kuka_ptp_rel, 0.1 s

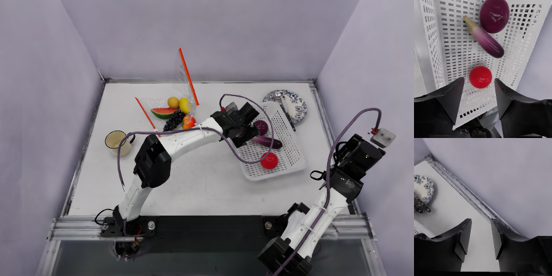R joints -45 37 42 -26 0 0, 189 -492 246, 66 -66 -35, -71 -71 0, 34. L joints -55 126 113 -42 -10 -79, 315 -165 141, 47 -38 -80, 31 -78 55, 56. Camera -170 2 944, 52 1 -86, 0 -100 -1

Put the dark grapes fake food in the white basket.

R: GRIP(34.4)
L: PTP_REL {A1 0.37, A2 -1.85, A3 -2.72, A4 0.64, A5 -0.32, A6 2.40}
